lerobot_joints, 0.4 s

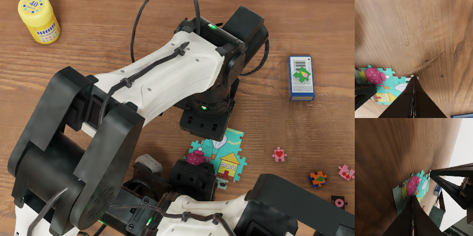R joints 64 123 62 -21 54 -13, 279 16 12, 76 -28 -58, 57 -15 81, 0. L joints -34 130 95 -55 0 -109, 355 13 16, 1 0 -100, 96 -27 1, 0. Camera 5 1 850, 39 7 -92, 6 -100 -5
{"right_j1.pos": 64.1, "right_j2.pos": 122.6, "right_j3.pos": 61.7, "right_j4.pos": -20.8, "right_j5.pos": 54.1, "right_j6.pos": -13.1, "right_grip.pos": 0, "left_j1.pos": -33.8, "left_j2.pos": 129.7, "left_j3.pos": 95.2, "left_j4.pos": -55.4, "left_j5.pos": -0.3, "left_j6.pos": -108.8, "left_grip.pos": 0}

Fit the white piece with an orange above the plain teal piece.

{"right_j1.pos": 64.1, "right_j2.pos": 124.1, "right_j3.pos": 60.3, "right_j4.pos": -20.6, "right_j5.pos": 48.5, "right_j6.pos": -12.9, "right_grip.pos": 0, "left_j1.pos": -34.2, "left_j2.pos": 127.7, "left_j3.pos": 95.6, "left_j4.pos": -56.7, "left_j5.pos": -0.2, "left_j6.pos": -109.0, "left_grip.pos": 0}
